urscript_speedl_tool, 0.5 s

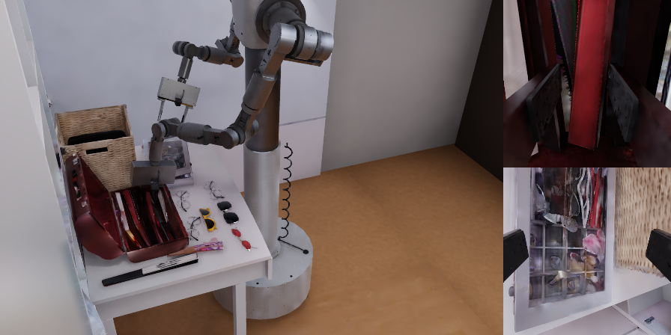R -350 1097 1959, -28 85 -45, -89 -41 -20, 94. L -403 1264 1616, -20 98 -8, -91 -21 -37, 35. Base. Camera 1303, 0 56 83, 100 0 0

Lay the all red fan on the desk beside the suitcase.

speedl(in_tool([0.000, 0.000, 0.000, 0.00, 0.00, 0.00]), a=5) # right
rq_move(0) # right
speedl(in_tool([-0.001, 0.000, 0.003, 0.28, 0.00, 0.09]), a=5) # left
rq_move(170) # left
set_base([0.000, 0.000, 0.000])
